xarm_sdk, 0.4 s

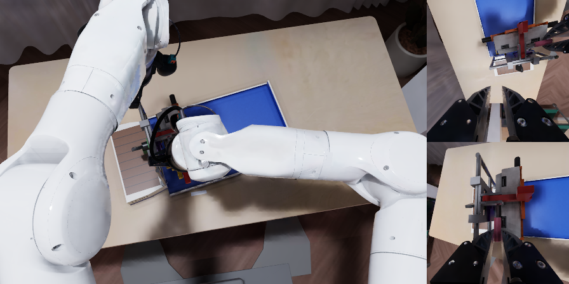R 410 71 192, 24 30 -92, 17 -95 -26, 12. L 544 148 295, 4 24 -97, -100 3 -3, 18. Camera 172 15 999, 31 -4 -95, -14 -99 0
right.set_servo_cartesian([409.6, 71.3, 191.9, -164.2, -16.0, 5.7])
right.set_gripper_position(121)
left.set_servo_cartesian([544.3, 147.6, 294.6, -178.1, 13.9, -91.4])
left.set_gripper_position(177)

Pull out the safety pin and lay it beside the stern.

right.set_servo_cartesian([398.9, 68.4, 191.3, -164.3, -16.1, 5.6])
right.set_gripper_position(0)
left.set_servo_cartesian([544.0, 147.6, 294.5, -178.1, 13.9, -91.4])
left.set_gripper_position(186)
